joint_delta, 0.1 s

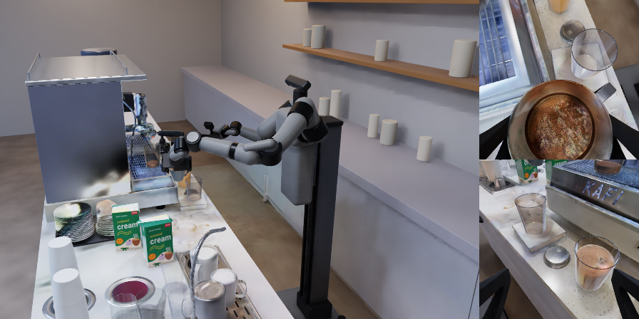R joints 43 40 69 -130 46 23 -80, 371 -351 169, 62 73 -28, 76 -65 0, 89. L joints -57 27 -42 -86 11 23 -81, 561 -18 205, -15 -61 -77, -97 24 1, 72. Torso joints 648. Base. Camera 835 1671 873, -29 -89 -34, -95 31 0

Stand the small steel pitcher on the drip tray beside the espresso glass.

R500500500500500500500501 L475451511541499552518494 B500500500
